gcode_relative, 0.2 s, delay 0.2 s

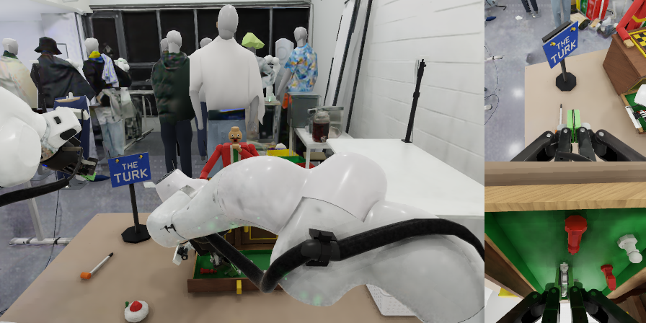R 437 13 30, 2 -49 -87, 100 3 0, 10. L 436 378 331, 71 -13 -69, -18 -98 0, 0. Camera -309 -22 623, 94 0 -33, 0 -100 -1

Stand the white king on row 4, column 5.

T1 G91 G1 X-0.5 Y10.2 Z14.2 A0.0 B0.0 C0.0 S0.0
T2 G91 G1 X0.0 Y0.0 Z0.0 A0.0 B0.0 C0.0 S0.0
